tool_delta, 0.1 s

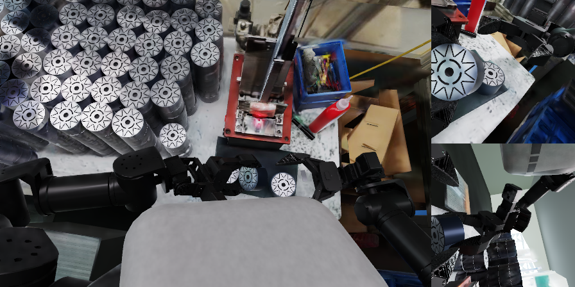R 160 704 90, -99 -8 -7, -8 16 98, 92. L 111 764 114, 81 59 6, -41 63 -66, 73. Camera 849, 0 96 27, 100 0 0

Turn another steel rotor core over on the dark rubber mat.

R495503506500500500501 L507494493510507501485
